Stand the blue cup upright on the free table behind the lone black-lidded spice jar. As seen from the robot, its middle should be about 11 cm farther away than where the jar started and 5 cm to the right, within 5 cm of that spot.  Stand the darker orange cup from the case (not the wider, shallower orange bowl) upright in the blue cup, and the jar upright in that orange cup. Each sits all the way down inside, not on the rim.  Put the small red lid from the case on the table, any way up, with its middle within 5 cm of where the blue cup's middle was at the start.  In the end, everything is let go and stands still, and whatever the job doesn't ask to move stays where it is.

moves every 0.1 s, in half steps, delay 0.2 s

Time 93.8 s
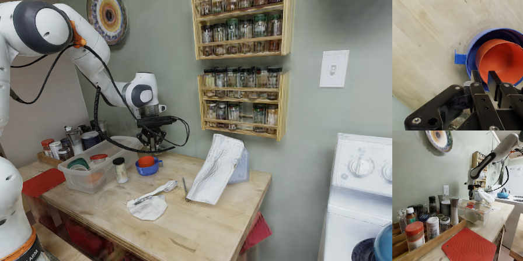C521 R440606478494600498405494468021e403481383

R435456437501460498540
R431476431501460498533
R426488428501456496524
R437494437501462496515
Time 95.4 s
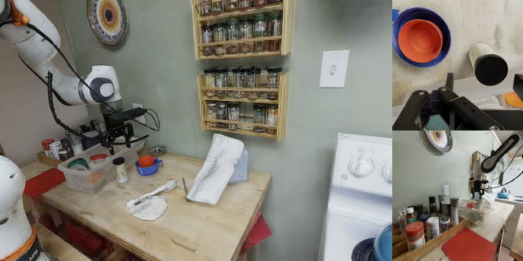C521 R411598460500600497440498420076e387470362

R477504479506486500500
R481502480504488499500
R486500483504490501500
R489498486504492501500
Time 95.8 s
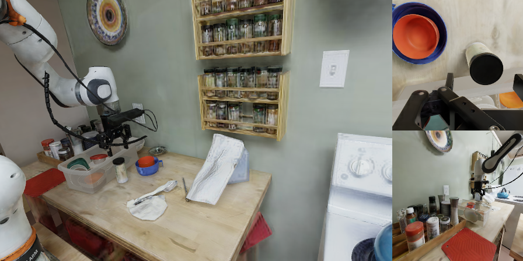C521 R409598459500600498444498417076e386470361

R493496488504494501500
R493496488504496501500
R493496488504496501500
R495496490
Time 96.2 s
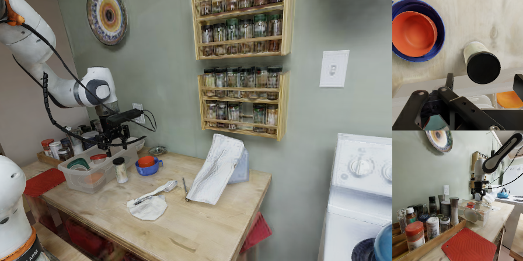C521 R408599458500600498445498416076e386470360

R494498492
R497498497
hold
hold
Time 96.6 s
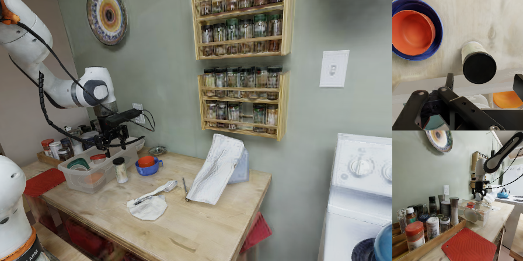C521 R407598457500600499447499415076e385470358

R503502503
R501502502
hold
hold
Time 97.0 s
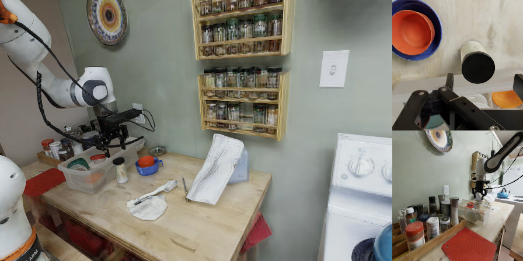C521 R407598456500600500447500415076e384469358

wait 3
R501522502500490500500
R504542501500482500500
R504554501500478500500
R504558499500480500500
R506550500500486500500
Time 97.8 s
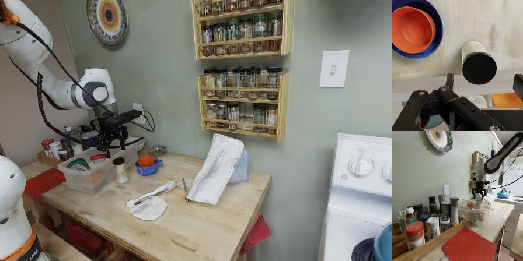C521 R407600457500600500451500413076e385470359

R506540500499490498500
R506528500499494498500
R506522500
R508516500
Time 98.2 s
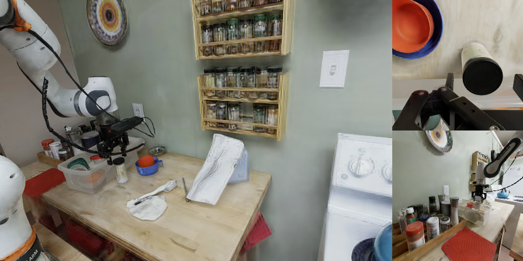C521 R407607457498600500456499410076e387471363

R509514498
R509512498
R509510498
R509510497
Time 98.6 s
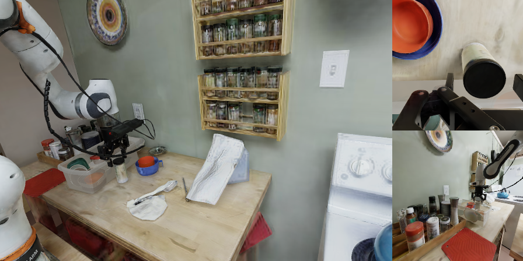C521 R406609457498600500456499410076e388471365

R509508497
R509508497499496496460
R509508497499496496460
R509508497499496496460
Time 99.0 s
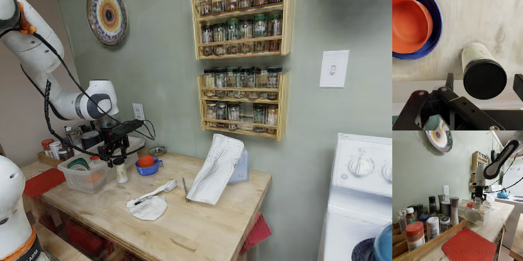C521 R406609457498600500456499410074e388471365

R509506497499498496460
R507504498499500498460
R505504497499502498460
R514480494498502499460
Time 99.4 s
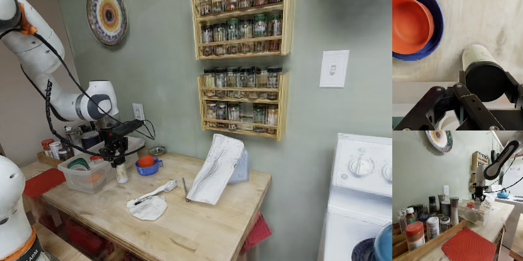C521 R407610457499600500458500409049e388471366

R522458488498502499460
R525430487
R521404485
R509410490
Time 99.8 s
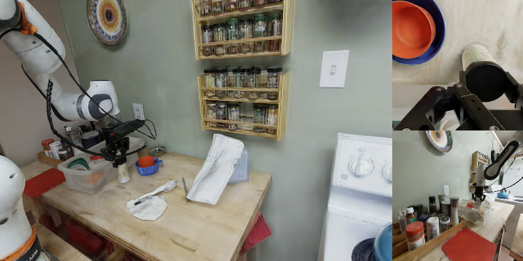C521 R409609456500600500458500409049e388471365

R498430493
R489454495
R487472494
R487478494
